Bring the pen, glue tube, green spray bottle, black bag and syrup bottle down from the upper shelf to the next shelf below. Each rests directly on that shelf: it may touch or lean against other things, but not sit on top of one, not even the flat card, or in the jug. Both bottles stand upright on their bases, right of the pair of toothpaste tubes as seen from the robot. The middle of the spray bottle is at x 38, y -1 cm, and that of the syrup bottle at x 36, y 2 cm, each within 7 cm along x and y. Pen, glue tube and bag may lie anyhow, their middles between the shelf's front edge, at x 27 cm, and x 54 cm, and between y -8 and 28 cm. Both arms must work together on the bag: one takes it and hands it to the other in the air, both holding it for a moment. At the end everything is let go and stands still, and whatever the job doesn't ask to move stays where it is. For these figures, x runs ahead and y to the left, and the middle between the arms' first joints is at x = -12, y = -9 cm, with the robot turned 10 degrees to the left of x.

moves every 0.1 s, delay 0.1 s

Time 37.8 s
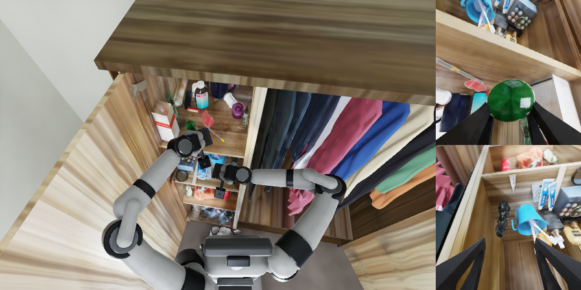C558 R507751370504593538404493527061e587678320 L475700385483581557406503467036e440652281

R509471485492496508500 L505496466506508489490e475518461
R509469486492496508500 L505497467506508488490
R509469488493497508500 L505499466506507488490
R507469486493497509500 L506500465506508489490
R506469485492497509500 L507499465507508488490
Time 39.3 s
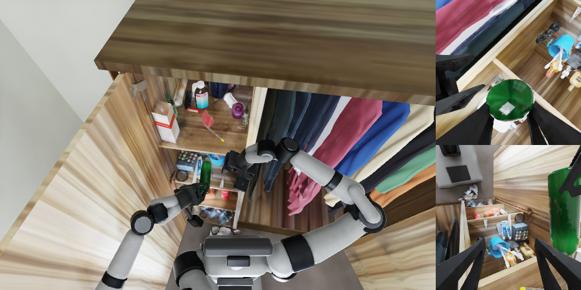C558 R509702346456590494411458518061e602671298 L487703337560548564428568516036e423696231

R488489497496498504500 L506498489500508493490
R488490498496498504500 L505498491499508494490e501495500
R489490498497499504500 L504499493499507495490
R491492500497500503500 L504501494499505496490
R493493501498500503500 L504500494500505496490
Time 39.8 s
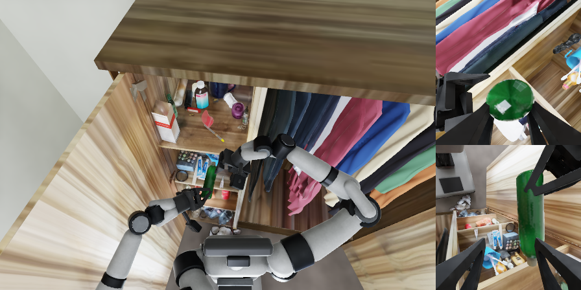C558 R502696342449585485414452517061e601671302 L490702331575539554441576526036e424696230

R494494501 L502500495500504497490
R494495501498500502500 L501500496499503498490
R493495502 L502499497499503497490
R493495502498500502500 L502499497499504497490
R494495501 L502500496499504497490
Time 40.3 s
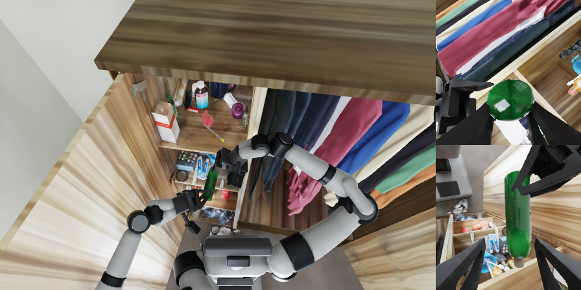C558 R499694341447583482415450517061e600671304 L491701329579536550445579529036e424696230

R497497502 L501501497499502498490
R498498503 L501501498
R499499503
R499499503
R500499503
R500499503
R500500502
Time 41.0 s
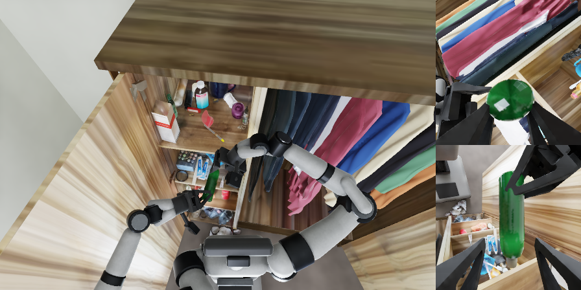C558 R498692341447582481416449517061e599671305 L491701329581535548448580530036e423695231

R499500501
hold
hold
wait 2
R495507500499500500500
R491513500499499501500
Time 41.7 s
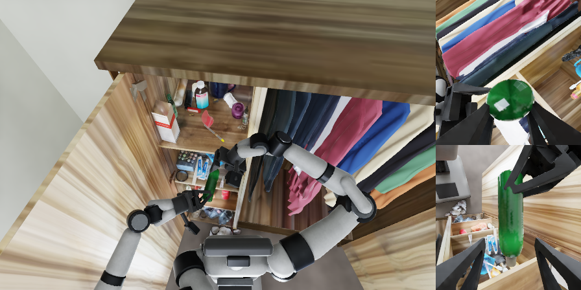C558 R498692342446582481416449518061e599671305 L491701329581535547448580530036e424695231

R490516499
R493514498
R494511496499499500500
R494509496
R495510497
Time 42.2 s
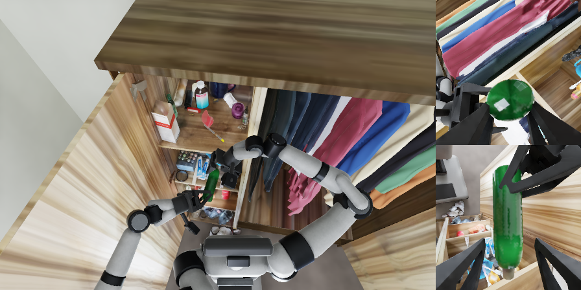C558 R494697342445581480416448518061e598672308 L491701329581535547448580530036e424695231

R495509497499498500500
R496509497
R496509497
R497507497
R497505497
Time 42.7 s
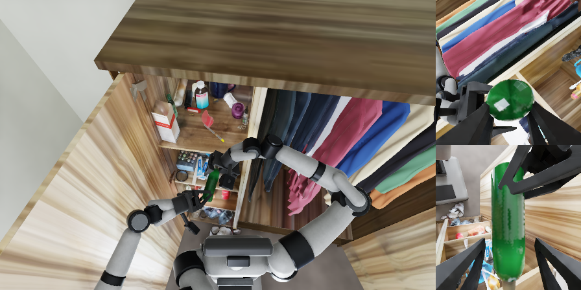C558 R492700342445581479416448518061e597673309 L491701329581535547448580530036e424695231

R498504497
R499503498
R500503498
R500503498
R500503498
R500503499
hold
